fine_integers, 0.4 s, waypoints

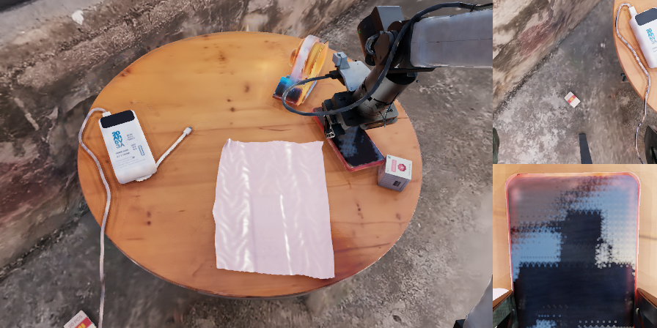R 434 -291 35, 27 6 -96, 20 -98 0, 76. L 272 348 319, 47 -2 -88, -3 -100 0, 98. Camera 6 -31 529, 58 -9 -81, -10 -99 5
43413,-29050,3528,-30658,-3065,-4265,7562,27184,34781,31877,30357,-495,7665,9820

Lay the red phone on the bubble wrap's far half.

39637,-25936,8808,-28705,-8693,-4869,3481,27180,34777,31879,30355,-496,7664,9820
